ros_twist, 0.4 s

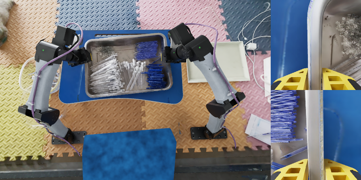R 350 -150 53, 25 32 -91, 4 -95 -32, 14. L 361 227 54, 26 -31 -91, 8 -93 34, 12. Camera -1 -11 833, 25 2 -97, -3 -100 -3

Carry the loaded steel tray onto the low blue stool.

right_twist: {linear: {x: 0.000, y: 0.000, z: 0.000}, angular: {x: 0.00, y: 0.00, z: 0.00}}
right_gripper: {position: 0.000}
left_twist: {linear: {x: -0.001, y: 0.001, z: 0.001}, angular: {x: 0.00, y: 0.00, z: 0.00}}
left_gripper: {position: 0.000}
